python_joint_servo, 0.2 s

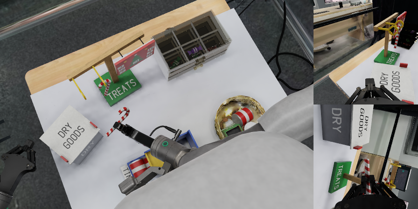R joints 30 32 -100 -106 -46 55 1, 321 51 180, 75 48 -45, 33 33 89, 8. L joints 6 62 41 -75 -55 -39 -33, 383 281 186, 69 -70 -20, -71 -70 -1, 0. Camera 123 31 1012, 24 -12 -96, -44 -90 0
right.servo_j([0.520, 0.551, -1.753, -1.844, -0.802, 0.967, 0.009])
right.gripper.move(0.008)
left.servo_j([0.109, 1.077, 0.709, -1.312, -0.960, -0.678, -0.572])
left.gripper.move(0.000)

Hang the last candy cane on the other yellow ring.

right.servo_j([0.481, 0.471, -1.720, -1.725, -0.855, 0.948, -0.060])
right.gripper.move(0.000)
